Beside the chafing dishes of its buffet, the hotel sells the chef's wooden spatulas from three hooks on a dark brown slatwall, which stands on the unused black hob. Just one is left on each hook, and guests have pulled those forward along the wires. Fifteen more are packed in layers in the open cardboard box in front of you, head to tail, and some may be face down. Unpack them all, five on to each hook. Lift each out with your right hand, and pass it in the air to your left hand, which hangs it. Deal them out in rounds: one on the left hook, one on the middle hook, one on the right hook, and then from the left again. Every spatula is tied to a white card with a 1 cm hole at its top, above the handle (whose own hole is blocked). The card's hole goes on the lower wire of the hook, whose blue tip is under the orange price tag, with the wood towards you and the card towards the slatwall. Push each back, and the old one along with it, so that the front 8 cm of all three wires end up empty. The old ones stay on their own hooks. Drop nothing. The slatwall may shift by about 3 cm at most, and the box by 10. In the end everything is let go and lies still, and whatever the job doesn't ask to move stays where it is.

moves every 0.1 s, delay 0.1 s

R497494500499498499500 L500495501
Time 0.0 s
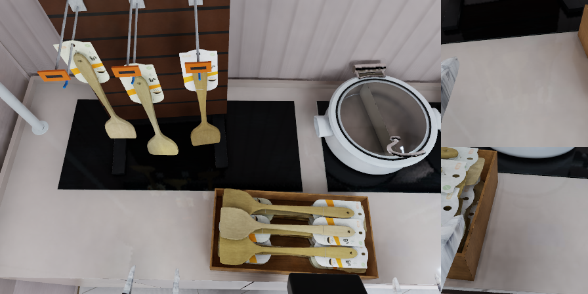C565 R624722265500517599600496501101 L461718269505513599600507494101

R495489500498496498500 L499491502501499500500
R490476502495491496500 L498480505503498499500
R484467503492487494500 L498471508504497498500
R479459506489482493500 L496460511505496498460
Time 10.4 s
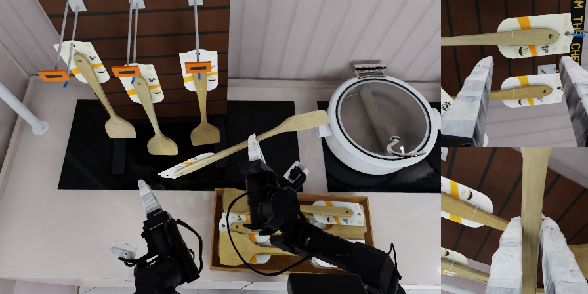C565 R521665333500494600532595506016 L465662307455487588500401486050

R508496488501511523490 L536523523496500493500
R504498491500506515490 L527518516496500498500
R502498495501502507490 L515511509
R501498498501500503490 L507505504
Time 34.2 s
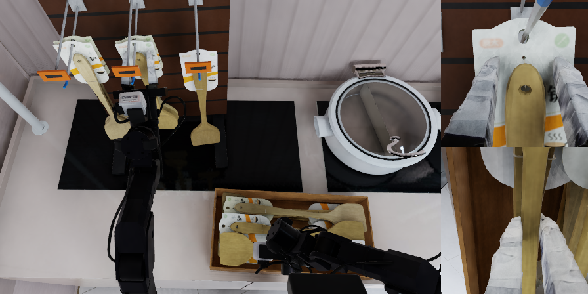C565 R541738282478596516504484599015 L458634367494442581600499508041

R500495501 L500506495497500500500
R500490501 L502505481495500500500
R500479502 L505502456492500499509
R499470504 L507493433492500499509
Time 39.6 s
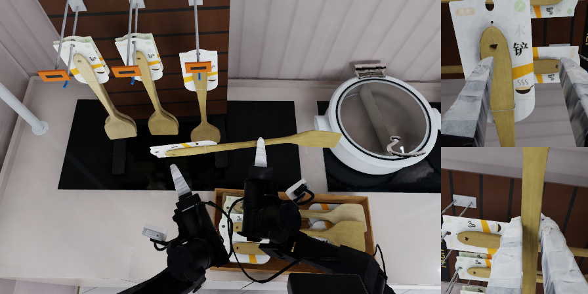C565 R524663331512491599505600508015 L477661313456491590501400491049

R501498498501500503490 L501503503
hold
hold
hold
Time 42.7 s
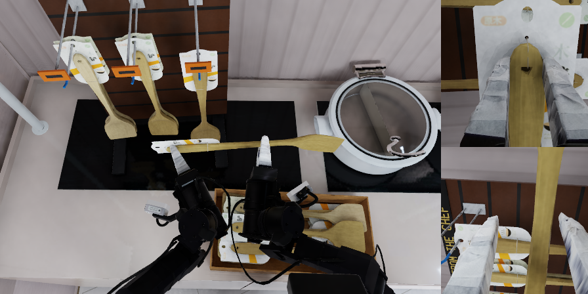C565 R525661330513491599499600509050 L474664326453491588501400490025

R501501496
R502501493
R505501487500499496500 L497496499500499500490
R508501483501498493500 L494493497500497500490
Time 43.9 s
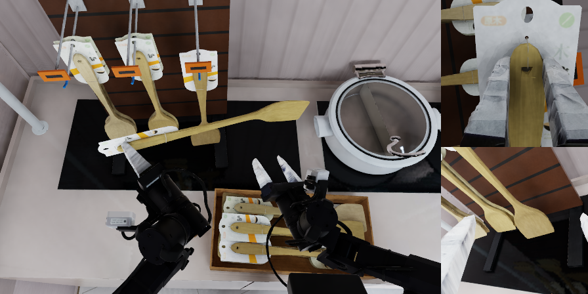C565 R529673323460510591579554529089 L456634314434482573517402491025

R524491481501471467507 L518442488506507530490
R526482480504471470500 L529447491505506536490
R530485478505469472500 L539469502500502539490
R532494477505468473500 L544485511496499540490
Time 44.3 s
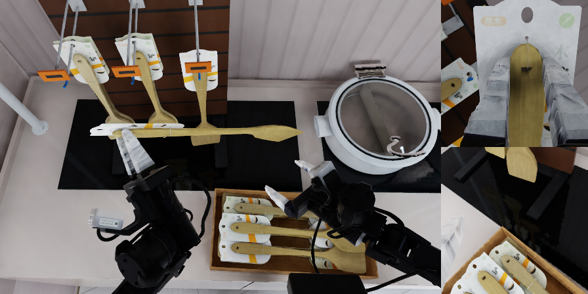C565 R536672314435537566574511567100 L464611309456451575559421483025

R536507476502468475500 L549513529488496540490
R537515473500467477500 L550534541482493539490
R536518474497470483500 L545551549478492537490
R533517474494473488500 L540560552476492534490
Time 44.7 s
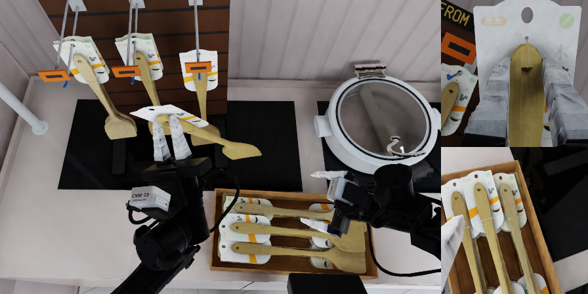C565 R550675301425559531530489595100 L481615318481445581593463497025

R527511480495481493500 L527553550481493526490
R519505486495488497500 L518543547486496519490
R510501493498494499500 L507526538492497511490
R504501499 L501512529496498505490
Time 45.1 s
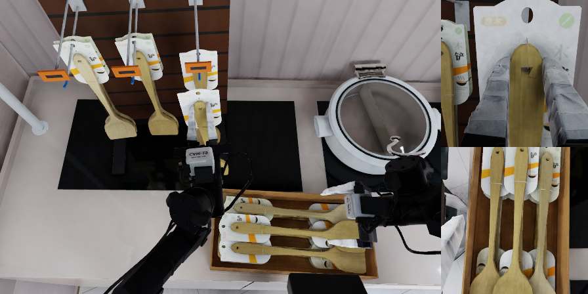C565 R558679292426567506502493600100 L491633336491459591600497508025

L499503515
L500502506
L501502502
L500501502
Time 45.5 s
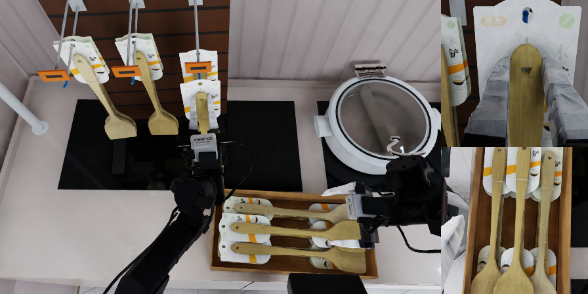C565 R559679292426567506502493600100 L491635341491461592599500510025

hold
hold
hold
hold
R498511503500501498485 L500500501
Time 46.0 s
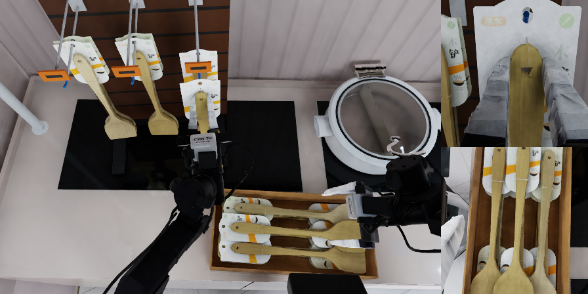C565 R559679292426567506502493600100 L491635341491461592599500510025

R496521506500502495485 L499499502
R493543507500502489477 L499499503
R490559508501503485484 L499500504
R492572502501503482477 L500501505
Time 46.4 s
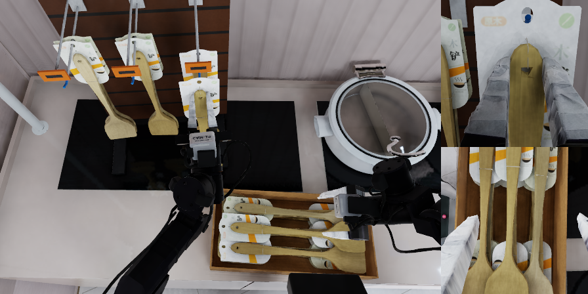C565 R558690296434574511505490599075 L491634341491461591599500510025

R494575497501503482484 L500502506
R499568491501502484477 L500502506
R502558490501501486483 L500503506
R503542491500500490492 L500503505
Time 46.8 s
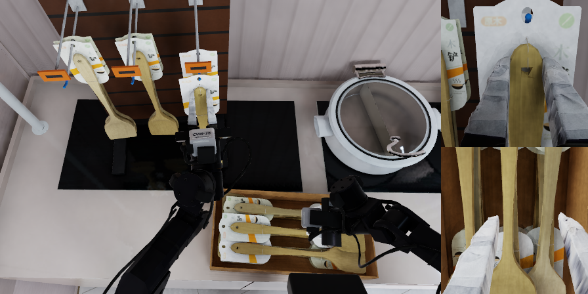C565 R557717296454587516508486599045 L491634343491461591599500510025

R501530493500500494500 L500503505
R500518497501500496500 L499502503
R500510497
R499503499
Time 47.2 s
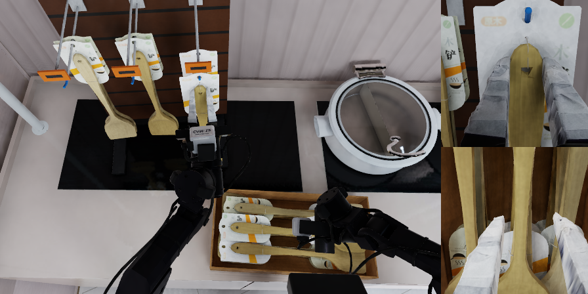C565 R558728294462591517507485599041 L491635345491461592599500510025

hold
hold
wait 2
R498508499 L501503503500500500507
R498515499 L501506505
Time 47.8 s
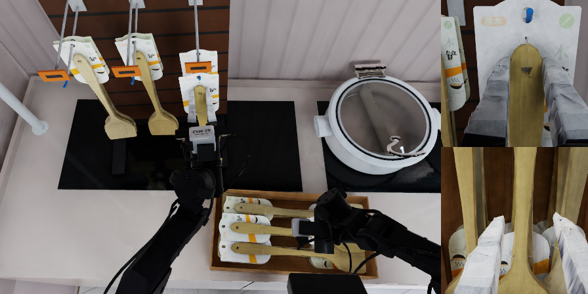C565 R557729294461591517507484599041 L491635345491460591599500510025

R500522499 L500507509500500500517
R500525500 L500506511499500500517
R500522501 L498505520499500501511
R501517502 L498504529500501501500
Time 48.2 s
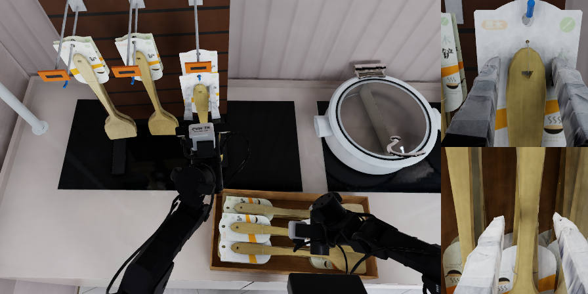C565 R556736294461590517507484598041 L490636348491459591600499509040

R501509502499501500491 L496504539504500501500
R501504501499501500491 L496506545507499502500
R501501501500500500464 L497509545509499503500
R501501500500500500468 L497511544509499503500
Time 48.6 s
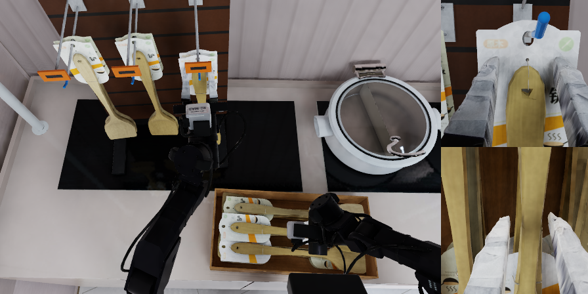C565 R557739295462591517507484599025 L489633359493450586600498507041

R501501500500501500483 L498513536505499502500
R501501500500500500485 L499514529
R500500500500500500485 L500511519
R501500500500500500485 L500507511
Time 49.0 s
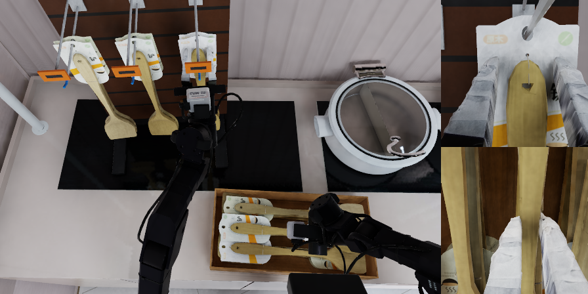C565 R557740295461591517507484599016 L489634370493443582600499508041

R500495500 L502505494497500500500
R500490500 L503504481496500500500
R500479501 L505500456493500500508
R499468503 L507492433492500498508
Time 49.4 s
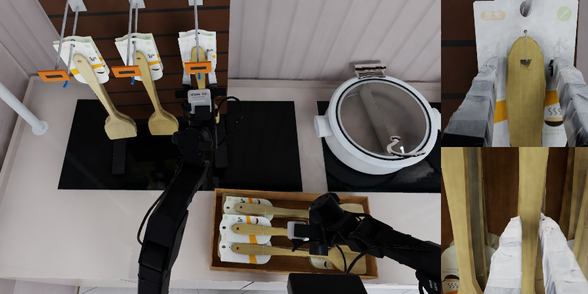C565 R557739294463592515507486599016 L489639368493448585600501508043

R497461505 L508483419492501498505
R496461506 L507478416493502498500
R497470505 L504479433496502497500
R497478504 L502483451497502498500
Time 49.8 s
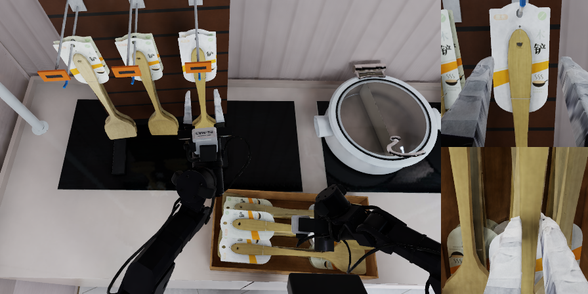C565 R557727296463591516507486599016 L492637343492459591600501509049

R498488502 L501491475
R497494501 L501497490
R498497500 L501500497
R498497500 L501502499
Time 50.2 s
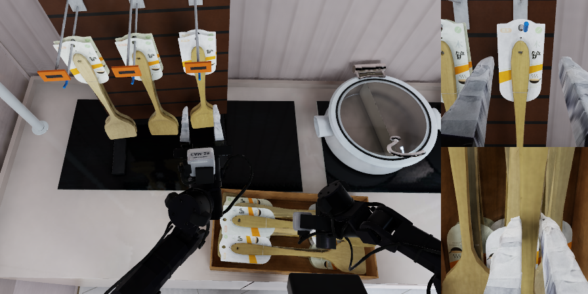C565 R557723296462591516507485599016 L491633334493461592600499508049

R498497500 L501503500
R498497500 L502503501
R499499500 L501502500
hold
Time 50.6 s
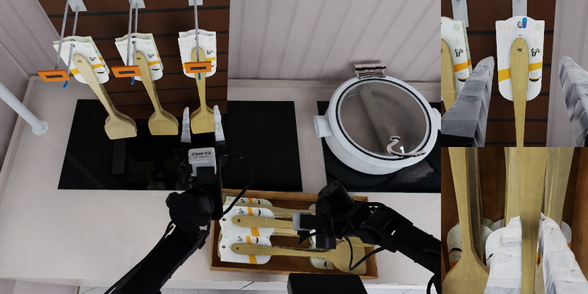C565 R557722296462591516507485599016 L492633334493461592600500508049

hold
hold
hold
hold
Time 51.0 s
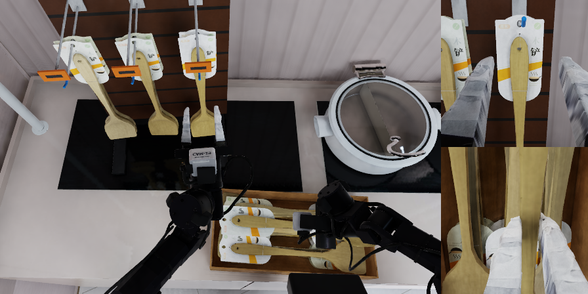C565 R557722296462591516507485599016 L492634334493462592600500508049

hold
hold
hold
hold
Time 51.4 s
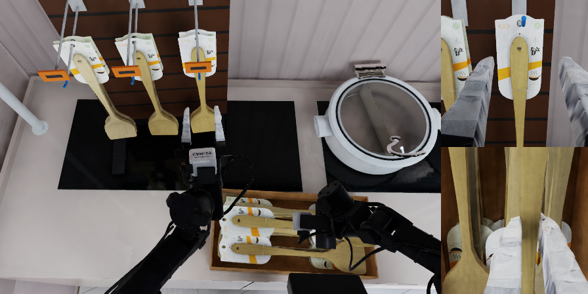C565 R557722296462591516507485599016 L492634334493462592600500508049

R493497503503499500490 L494503501498499496500
R485493506506498500490 L488506501495498492500
R468484513513495502490 L475511499492495485500
R456479520519494503490 L464514496490492479500
R444471527524496504490 L457514489491490474500
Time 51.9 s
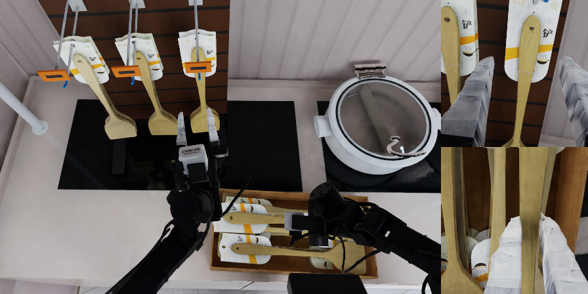C565 R547717302461587530502469595016 L484641334481477596597482515049

R439466532527499505490 L456513484492489472500
R437464541529505509490 L465512482494491472500
R440464547528511511490 L474510483496493473500
R440464545525514517490 L482512484496493476500
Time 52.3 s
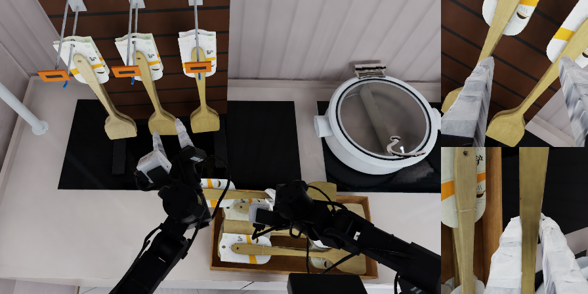C565 R528706316459569559509438578016 L472648330466498594582450529049

R438464540523513523490 L484513484496492478500
R443465527519510525490 L485514488496491482500
R449467518516507526490 L483515491496489485500
R467477508510503518490 L486513501497492491500
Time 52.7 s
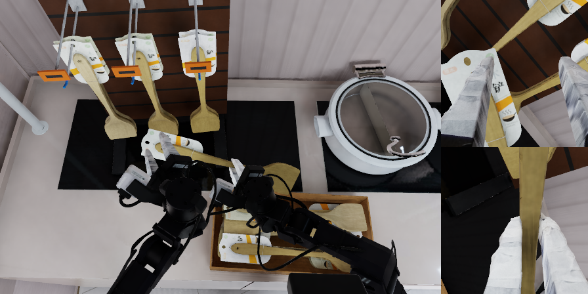C565 R505694331457536583539425553016 L465654324456516588558430541049

R483484503505502511490 L490512511498496497500
R496488502503502505490 L495509511
R500492501502501503490 L497504506
R500496499 L499502503
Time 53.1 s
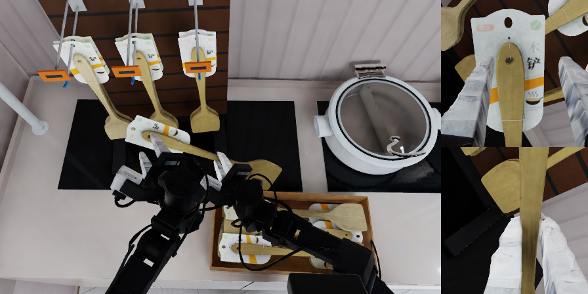C565 R498690332455524586550427547016 L462657325452520585552428546049

R500497499 L500501502
R500497500
R500498500
hold
hold
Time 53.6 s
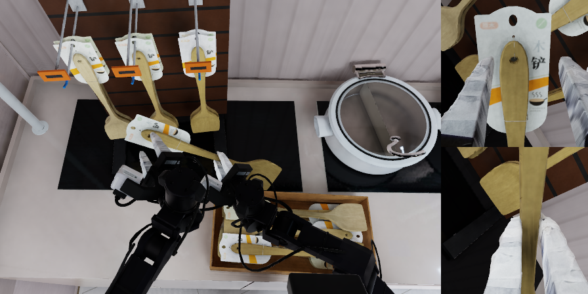C565 R498689332455524586551427546016 L462657326452520585552428546049

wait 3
L499505503500499500500
L498510507499498500500
L497516512498497501500
L497517515498498501500
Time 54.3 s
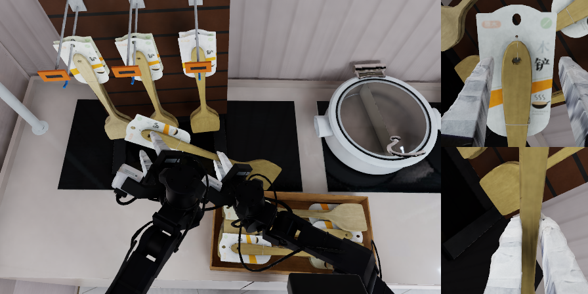C565 R498689332455523586551427546016 L461660328450520584550427547049

L497515514
L496511512
L497507510500499501492
L497506509500499501492
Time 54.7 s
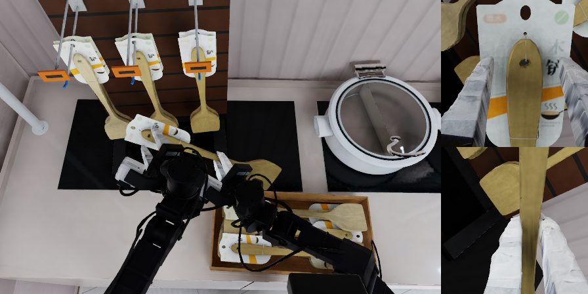C565 R498689332455523586551427546016 L460663333449520584550428548048

L498506507
L498505505
L499502502499500500460
L500501501499500500460
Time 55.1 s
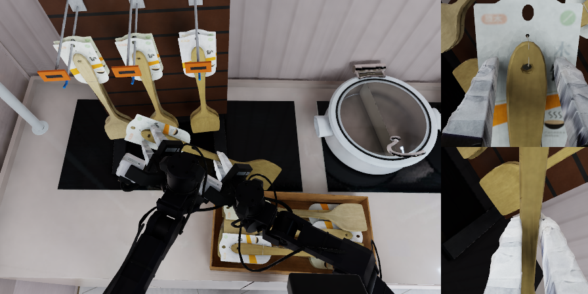C565 R498689332455523586551427546016 L459665335449520583550428548027

L500501500499500501473
L500501500500500501475
L500501500500500500475
L500500500500500500475
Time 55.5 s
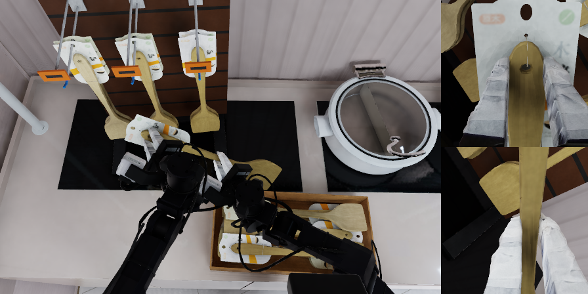C565 R498689332455523586551427546016 L460665335449520584550428548025

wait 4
R500500500500500500535
R500500500500500500535
R500500500499500500526
R500502500499499499507
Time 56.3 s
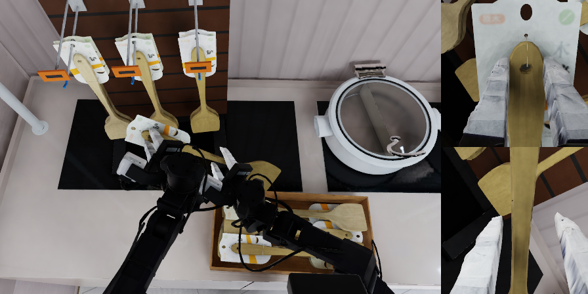C565 R498688332455523586552428546046 L460666335449521583551429549025

R500502500
R500504500
R500503500
R501502499
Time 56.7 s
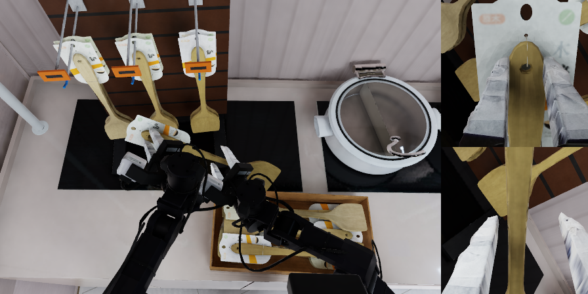C565 R498688332455523586552428546050 L460666335449521583551429549025

R502500497
R507499493 L499500500
R511496490 L499499499
R523483487499495501500 L491492497502503500490
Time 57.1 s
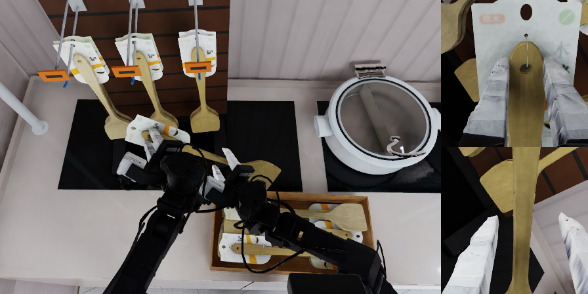C565 R500689331455524586551428547050 L460666335449520583551429549025

R533473487499491501500 L484485496504505500490
R548455488498488501500 L473469486508507501490
R556446489497485502500 L469459480511509502490
R561448483496483501540 L465452470515507507490
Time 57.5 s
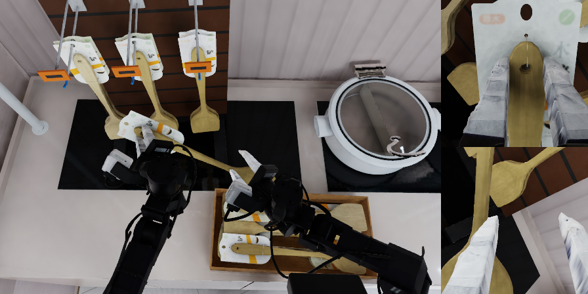C565 R512677324441526576544430557050 L455660335459516590557427539025

R564456478494483499540 L465451464516506512490
R559484478488485494536 L460466464513500518490
R555504482484487491517 L454477466512494523490
R546531484477490488506 L456490481508493527490
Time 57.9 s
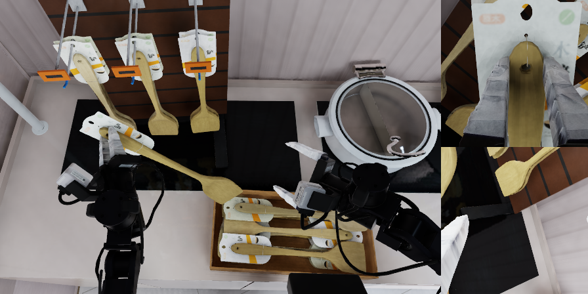C565 R535664314425536555525438575097 L442645325468491594573435519025

R541545484472493486500 L459496494505492529490
R539536470469493490500 L472490507503498533490
R541522459468493494500 L483485516502504536490
R534508461475495498500 L487486524502504530490
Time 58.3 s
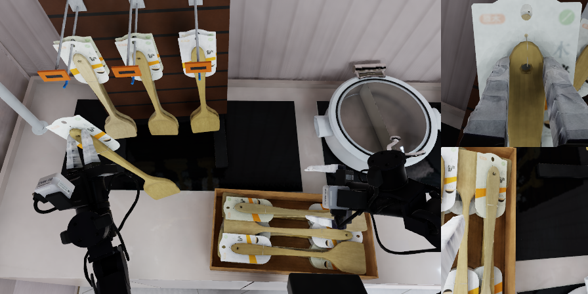C565 R551680303427564522505472596100 L432638324477468592595473514025

R527498469482498501500 L487491531501502523490
R514497483491499501500 L491499531499502511490
R506499495 L491504527
L496505517
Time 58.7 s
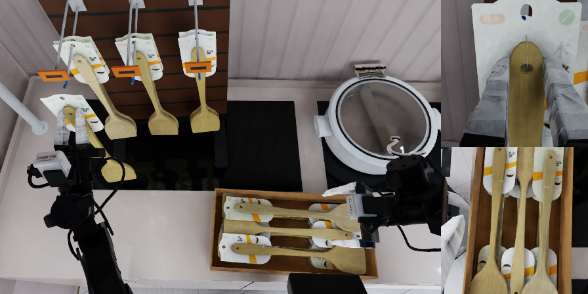C565 R559680292426567505502494600100 L429634333490461592599499510025

L499503508
L500501502
hold
hold
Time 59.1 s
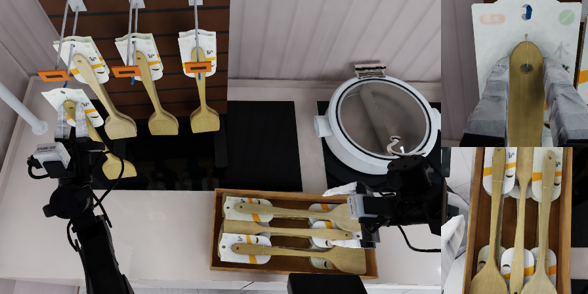C565 R559679292426567505502494600100 L429636336491463592600499509025

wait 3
R496512501500501497486 L501499501
R493523501501502494486 L501499503
R487548494501502489477 L501500504
R485568489502503485483 L500500505
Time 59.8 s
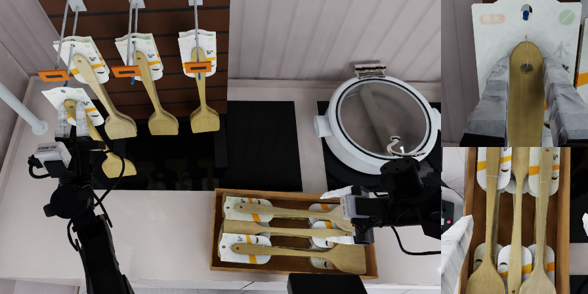C565 R557688294431572511505490599079 L429634337491461592600499509025

R490582477502502483476 L499502506
R496586471503502483484 L499502506
R504577469503502485477 L499503505
R509566470503501487484 L499503505
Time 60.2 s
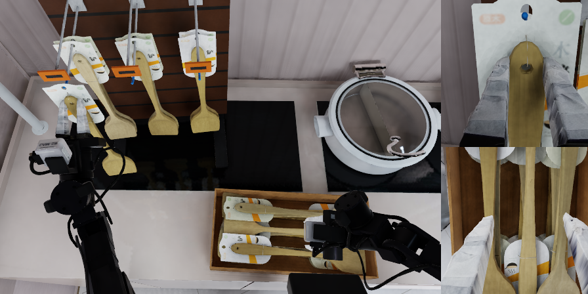C565 R554715288448584518508484598053 L429635338491462592600499509025

R509546479503501491492 L499503505
R507533484502500494500 L499503505
R504519492501500497500 L499502504
R502511495 L500502502
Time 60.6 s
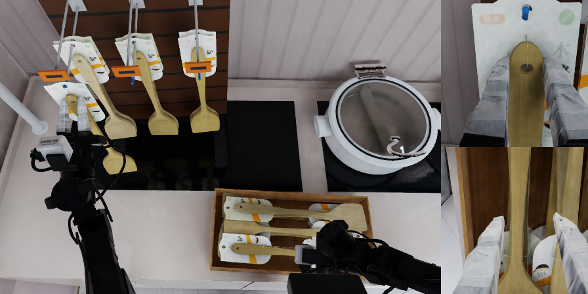C565 R557733280459589522507480598041 L429636340491462592600499509025

R500505498
R500502499
hold
hold
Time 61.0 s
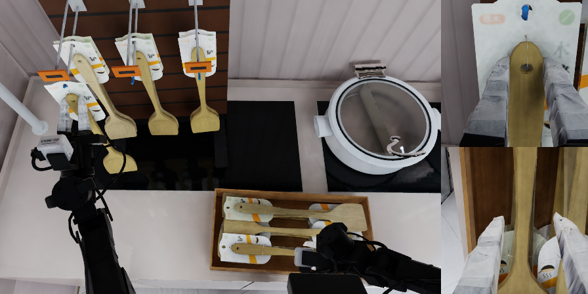C565 R558733280459589522508479598041 L429635340491462592600499509025

R499509500 L499503503500500500507
R498516501 L499505505
R499523502 L498507509500500500517
R499526503 L498507511499500500517
R500522502 L497506521499500500510
